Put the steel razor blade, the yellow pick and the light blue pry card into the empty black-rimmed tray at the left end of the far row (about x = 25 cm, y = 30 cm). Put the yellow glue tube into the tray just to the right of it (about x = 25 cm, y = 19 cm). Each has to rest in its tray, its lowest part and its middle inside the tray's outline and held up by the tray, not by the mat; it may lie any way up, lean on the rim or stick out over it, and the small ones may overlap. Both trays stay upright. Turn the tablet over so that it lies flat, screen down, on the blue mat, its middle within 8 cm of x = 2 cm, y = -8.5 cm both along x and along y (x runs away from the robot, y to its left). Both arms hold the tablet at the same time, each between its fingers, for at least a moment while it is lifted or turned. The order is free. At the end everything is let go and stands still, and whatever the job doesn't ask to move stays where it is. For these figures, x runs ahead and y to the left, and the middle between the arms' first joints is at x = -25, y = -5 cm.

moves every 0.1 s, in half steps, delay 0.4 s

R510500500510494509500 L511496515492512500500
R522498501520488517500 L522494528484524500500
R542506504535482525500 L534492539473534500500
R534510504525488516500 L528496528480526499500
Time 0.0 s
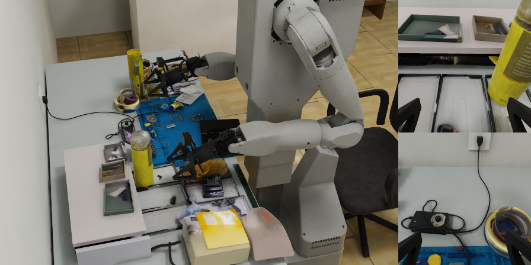C538 R443790697409534478476499597089e600781730 L473794579410537478476500597089e626782621

R538510503525484516500 L529494532480528499500
R520500501517490515500 L520494526484522500500
R533504502526484519500 L527488542477534502500
R545502503536480528500 L534488556468544502500
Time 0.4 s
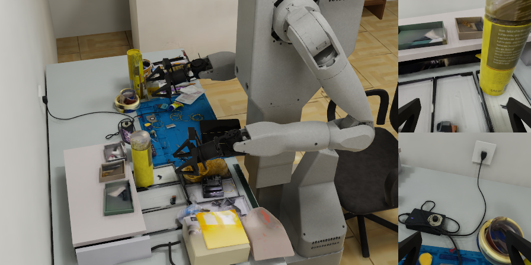C538 R447789697407525474469481593089e603778739 L477792584407535489492511599089e634778612

R555506501543474533500 L535492575463552499500
R556514506546476532500 L529488581459554500500e512458375
R555512501544476531500 L516488593458556502500e485470377
R556506499541474533500 L506488602458560502500e459482381
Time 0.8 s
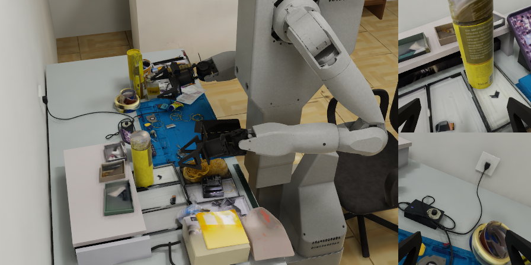C538 R452788697406516469465461585089e606773750 L481789591406533503511525596089e640773599

R555508501543474533500 L492488605458558502500e430498390
R535508500527484517500 L486488565472536503500e444504428
R535508500525484516500 L479486552476530504500
R523500499517490515500 L485494537483522504500
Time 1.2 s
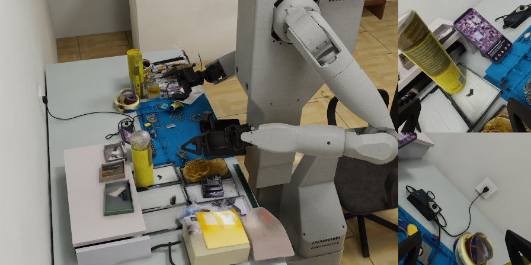C538 R462789698410504456467428561089e608764765 L486788608411537526542546578089e642767580

R535506500524484518500 L484494556483528502500
R524506502517490513500 L482494539483520504500
R534506502524486518500 L481494551481526503500
R522502501517490515500 L481494543481522503500
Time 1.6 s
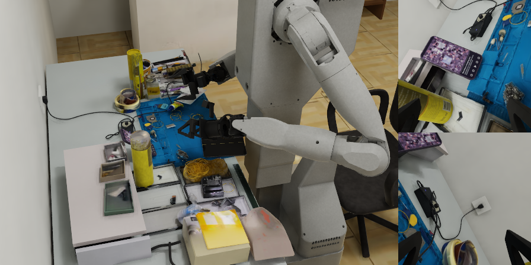C538 R469790697416500446474412540089e608758774 L485787623420542542560559554089e632767565

R563512503512476511494 L478496546481524501500
R554510505507480506494 L476496539481522501500
R582524508511472507500 L475496543481524501500
R555512503505482505500 L475494541481522503500
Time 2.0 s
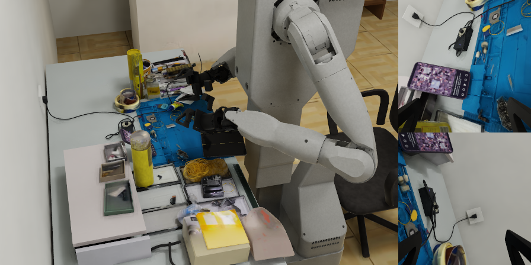C538 R475791697421499439483404524089e608754780 L484786634427547550567565535089e621770560

R581520506507472506492 L475496541480522499500
R556514506505480505492e491464535 L475498535481520495500
R582524508507472506500 L470494536481520495500
R554514505505482505500 L471494534478518497500
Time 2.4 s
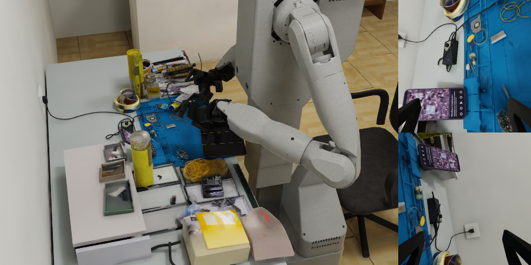C538 R486793698432497427487402516083e608746787 L482787644437555555572568514089e607773558

R598520506507464512493e331396633 L472496538478518497500
R582518508508470510493e346410612 L472496536480518497500
R618530513511456513500e336404604 L470496538479520495500
R602524513510462511500e356418584 L472496536479520495500
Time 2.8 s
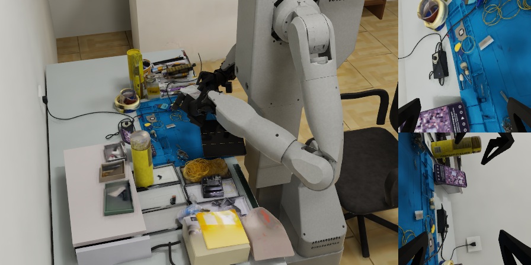C538 R497796699441497419489401511075e604739796 L480788652449566555576565492089e592776558

R630540516513448515491e357428570 L469496544478522497500
R605534516509458513491e375444554 L470496538480520497500
R619546517512448517500e385460540 L465498551473526493500
R592568510509460515500e431504512 L461502567462536488500
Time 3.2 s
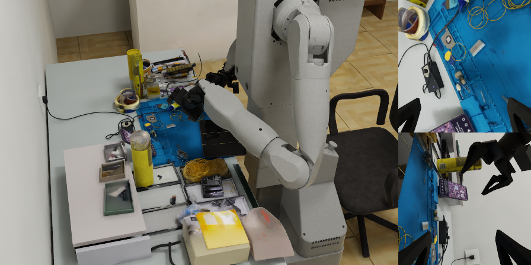C538 R506798699451497413492401508068e589730808 L477790659461577550577557472089e575778561

R556590506506478508500e481544485 L455502584456542487500e322468579
R514592493501496504500 L448498594452548486500e304448594
R498582483 L444500600444552484500e293426605
R490554481e507556471 L445502598442554484500e295412614
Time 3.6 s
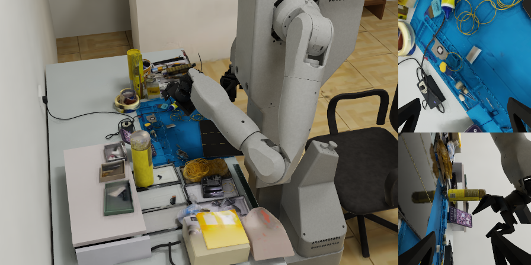C538 R525805700474499403497400502059e574724814 L474792667474587542574546451089e557778567

R491532485e492534484 L444500600440556483500e298398623
R487510495 L449496588446550485500e322396612
R486502499 L453494575453542488500e344396597
R499498496 L460490554465530493500e385416573
